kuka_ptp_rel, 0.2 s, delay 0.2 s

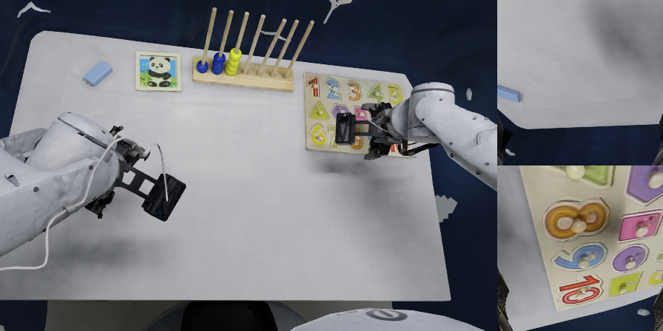R joints -17 -46 2 -73 -57 -39 48, 523 -296 57, 28 -2 -96, 96 -8 28, 118. L joints -8 -21 25 -115 75 -47 -25, 376 272 150, 22 -13 -97, -83 49 -26, 120. Camera 147 196 850, 34 -22 -92, -7 -98 21

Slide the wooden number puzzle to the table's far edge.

R: PTP_REL {A1 0.33, A2 4.44, A3 0.02, A4 -4.98, A5 3.54, A6 -1.76, A7 2.37}
R: GRIP(117.2)
